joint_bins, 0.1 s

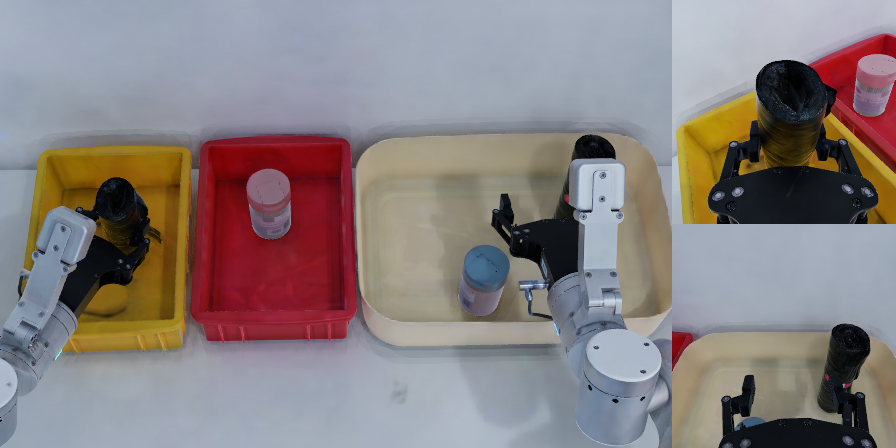R joints 36 31 -30 -89 51 33 -23, 670 -227 176, 94 9 -34, 9 -100 0, 69. L joints -31 26 22 -70 -19 9 -13, 683 224 112, 92 -33 -20, -37 -91 -18, 45. Camera 96 -25 1039, 54 1 -84, 2 -100 0

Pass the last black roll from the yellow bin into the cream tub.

128 128 128 128 128 128 128 254 126 128 125 122 122 144 126 0
